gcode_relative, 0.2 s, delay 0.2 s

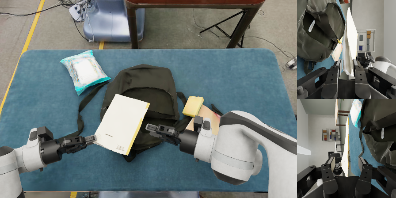R 373 -25 209, 35 91 -23, -8 -21 -97, 51. L 347 194 185, 31 -93 -18, 6 -17 98, 23. Camera 221 -17 851, 39 1 -92, -1 -100 -1

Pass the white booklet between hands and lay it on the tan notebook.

T1 G91 G1 X3.6 Y17.9 Z-8.1 A0.5 B-0.4 C0.1 S44.3
T2 G91 G1 X0.0 Y0.0 Z0.0 A0.0 B0.0 C0.0 S0.0
